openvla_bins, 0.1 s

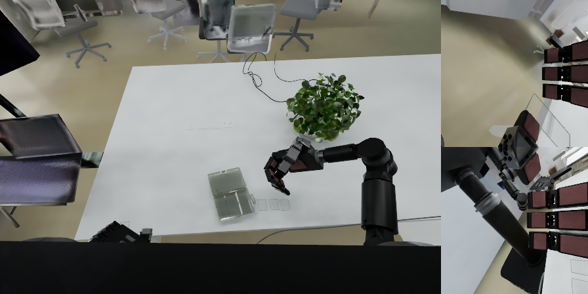R 190 121 744, -99 -3 -12, -11 76 65, 27, tips -21 93 159, -34 117 146, -39 139 124, -37 159 99. L -407 404 855, -25 -22 94, 96 -17 22, 60, tips -23 -99 157, -22 -156 169, -27 -178 144, -27 -197 117. Base. Camera 942, -2 -57 -82

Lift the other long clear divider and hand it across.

128 128 128 128 128 128 59 128 128 128 128 128 128 128 128 128 128 128 128 128 129 129 127 128 127 123 128 128 128 128 128 128 128 128 128 128 128 128 128 128 128
